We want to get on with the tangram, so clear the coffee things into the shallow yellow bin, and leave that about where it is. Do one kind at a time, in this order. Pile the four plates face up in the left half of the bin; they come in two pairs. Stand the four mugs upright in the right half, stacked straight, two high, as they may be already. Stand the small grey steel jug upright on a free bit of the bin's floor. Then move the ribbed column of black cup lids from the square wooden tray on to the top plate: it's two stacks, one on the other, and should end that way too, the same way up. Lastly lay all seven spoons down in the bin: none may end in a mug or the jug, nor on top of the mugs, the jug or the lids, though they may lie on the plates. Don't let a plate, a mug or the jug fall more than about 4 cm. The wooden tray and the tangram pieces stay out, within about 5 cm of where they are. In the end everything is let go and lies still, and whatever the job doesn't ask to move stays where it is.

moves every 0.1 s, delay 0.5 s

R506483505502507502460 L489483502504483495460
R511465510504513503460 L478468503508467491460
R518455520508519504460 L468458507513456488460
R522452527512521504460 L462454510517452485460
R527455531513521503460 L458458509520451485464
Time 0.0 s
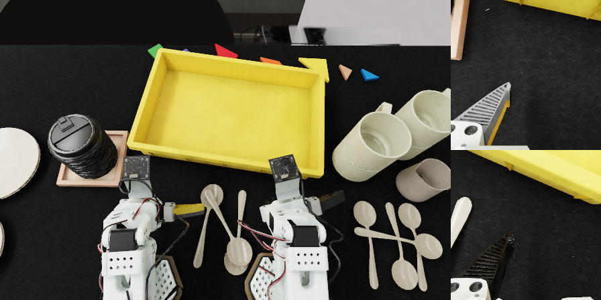C565 R532634286499586550597488523111 L473635286496584554600503502110

R530459534513520503467 L456464507521452484477
R536466534510520503483 L454475503523453484492
R541470534508520502494 L452484500525455484500
R543479528505518502500 L452502495525456483500
R544488523502517503500 L453517492526458483500
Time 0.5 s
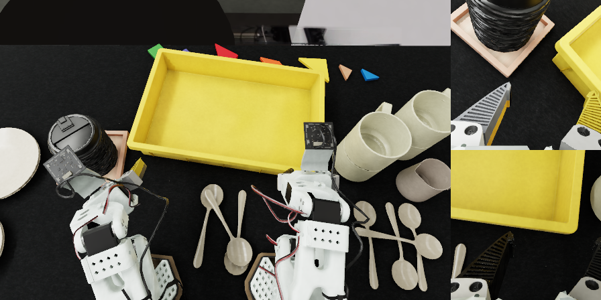C565 R541613296511578561599493491042 L455614291469572562566469568041

R531501514500512502500 L462532490522466485500
R518512506500506501500 L470539490518474487500
R508509502 L479541493514481489500
R503503499 L484541495510486492500
L486535499506491495500
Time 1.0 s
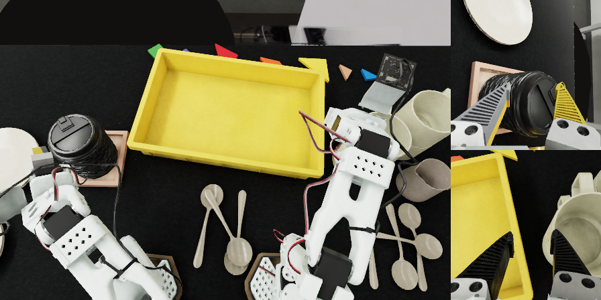C565 R561599313529571564590501457025 L429607291438556555486423562033

L487530502503495496500
L492515502502498499500
L498505499
hold
hold
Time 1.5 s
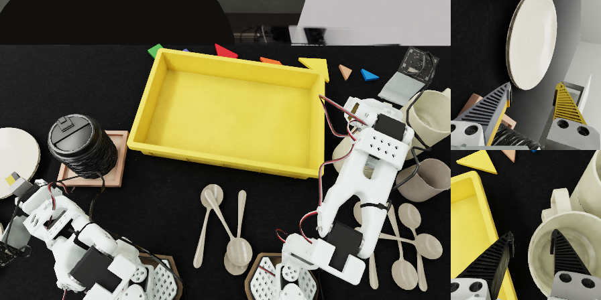C565 R566603314532572562588502453025 L417626289430553547456415531033

hold
hold
L494509503499500499500
L488517507498501499500
L486517508
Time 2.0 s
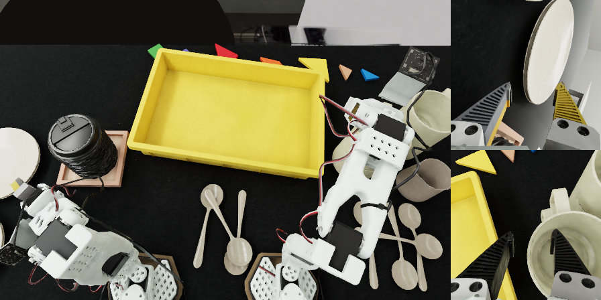C565 R566603314532572562588502452025 L415630290429553547455415528033

L486512508498500499500
L486506508
L487502508
L487502508
L487502508
L493501504499500499468
L499501501499500500468
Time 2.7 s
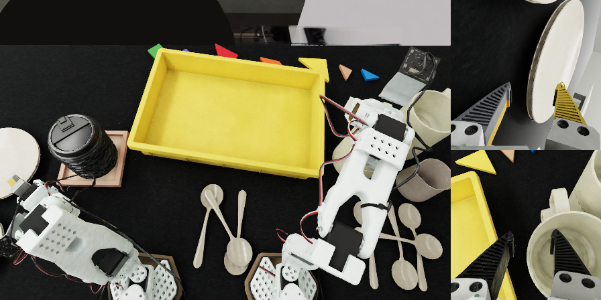C565 R566603314532572562588502452025 L408636294429554546454416529033

L500502500499500500480
L501504499499500499494
L502504499499500498494
L502504498498500498494
L501503499
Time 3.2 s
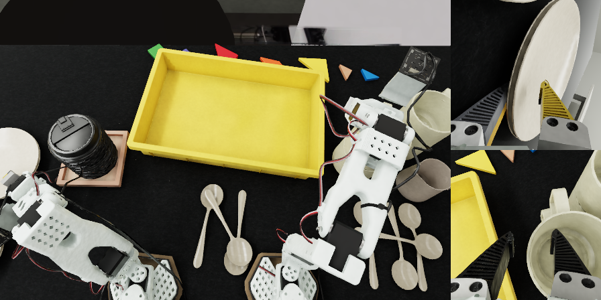C565 R566603314532572562588502452025 L402635298429553546456415528007

L501503499
L501503499
hold
hold
hold
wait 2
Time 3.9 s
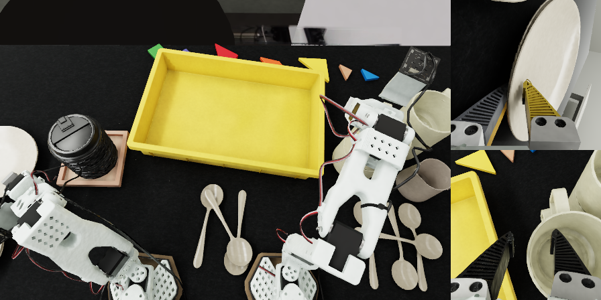C565 R566603314532572562588502452025 L402635298429552546456415528007

hold
L499484501504500506494
L497468502508500513494
L496456498508498514494
L493447494508497513495
L495438491507496511500
L496422493507497512500
L508416507507504512500
L518416518507509511496
L528424530508515511496
L536436538509519511496
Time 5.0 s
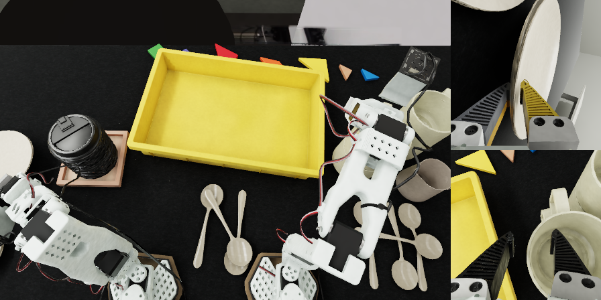C565 R566603314532572562588502452025 L403625293425549545457413525005

L541452538508521509496
L545460537508522508496
L550465535509523508496
L552470532510523507496
L554477528509523505496
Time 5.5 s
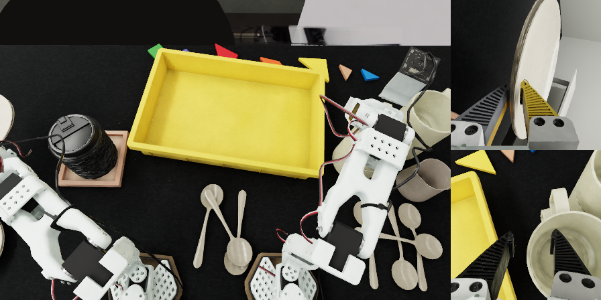C565 R566603314532572562588502452025 L413599302433548557464412531005

L557481525509524504496
L558485520509523503496
L557490517508523502496
L556495514508522502496
L556500512508521500496
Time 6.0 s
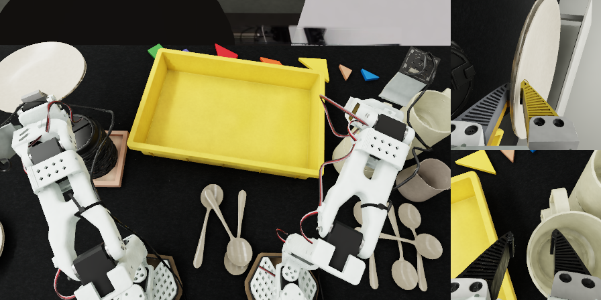C565 R566603314532572562588502452025 L438595320461547579479412543005

L554510510504520500496
L551515509502519500496
L540519509501515500496
L532523509501511500496
L518517507502506499496
